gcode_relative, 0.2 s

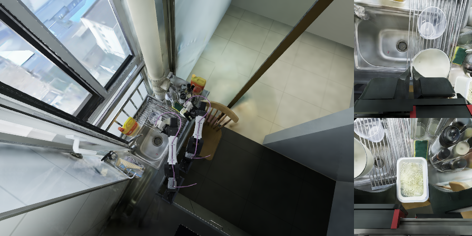R 172 -465 148, 69 -9 -72, -15 -99 -1, 82. L 272 -237 159, 62 3 -78, 10 -99 5, 5. Camera 60 -47 1349, 15 -27 -95, -88 -48 0

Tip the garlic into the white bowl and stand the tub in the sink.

T1 G91 G1 X0.0 Y0.0 Z0.0 A0.0 B0.0 C0.0 S55.6
T2 G91 G1 X-2.4 Y10.3 Z-1.4 A0.1 B0.2 C-0.1 S0.0
